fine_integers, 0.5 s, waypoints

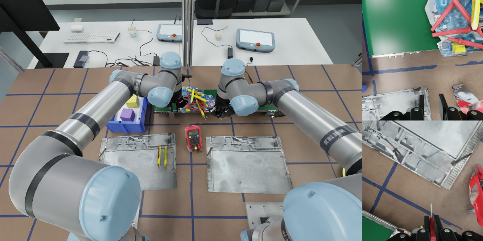R 506 -139 178, 0 0 -100, -49 87 0, 10. L 541 79 182, -1 0 -100, -8 -100 0, 22. Camera 48 39 930, 50 1 -87, -1 -100 -1
50584,-13871,17787,7915,-30375,67,997,54111,7861,18162,31378,-1308,-116,2207

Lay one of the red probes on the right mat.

31421,-15001,10068,303,-31434,-33,45,67018,-1690,18084,31302,-2621,-36,2188
